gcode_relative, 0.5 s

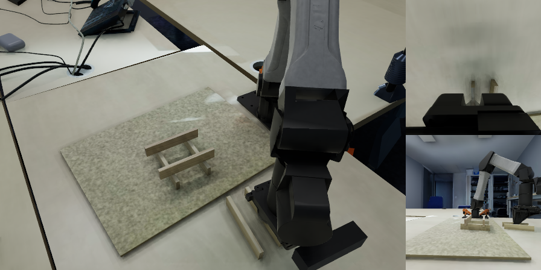R 190 219 17, -1 -1 -100, 100 -9 -1, 6. Camera 428 440 496, -35 -64 -68, -87 49 -1

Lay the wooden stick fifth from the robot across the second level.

G91 G1 X2.9 Y-5.6 Z49.9 A-0.3 B0.3 C0.5 S0.0
